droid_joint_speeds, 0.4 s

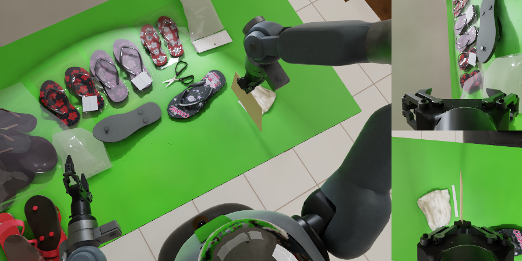R joints 81 47 -139 109 -23 41 -25, 392 -314 154, 0 2 -100, -1 100 2, 2. L joints 94 -36 -29 -133 46 21 14, 446 228 179, 91 -21 -36, -35 8 -93, 102. Camera 119 30 1200, 23 -13 -96, -51 -86 0

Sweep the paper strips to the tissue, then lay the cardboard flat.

[0.15, 0.07, -0.30, -0.19, 1.13, -0.52, -0.36, 1.00, 0.00, 0.00, 0.00, 0.00, 0.00, 0.00, 0.00, 0.00]
